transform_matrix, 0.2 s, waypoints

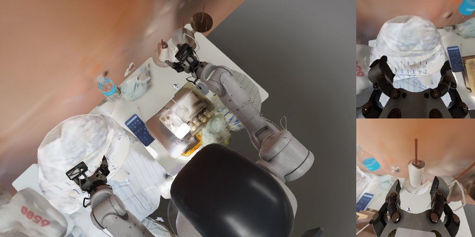R 565 -316 236, 96 17 -21, 18 -98 0, 80. L 461 255 215, 80 -9 -59, -14 -99 -3, 121. Camera 194 19 1269, 14 -14 -98, -71 -71 0
right matrix: 0.206 0.176 0.963 0.565 0.042 -0.984 0.171 -0.316 0.978 0.005 -0.210 0.236; gripper: 0.080
left matrix: 0.586 -0.137 0.799 0.461 -0.104 -0.990 -0.093 0.255 0.804 -0.029 -0.594 0.215; gripper: 0.121

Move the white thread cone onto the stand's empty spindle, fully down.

right matrix: 0.206 0.175 0.963 0.575 0.039 -0.985 0.171 -0.315 0.978 0.002 -0.210 0.234
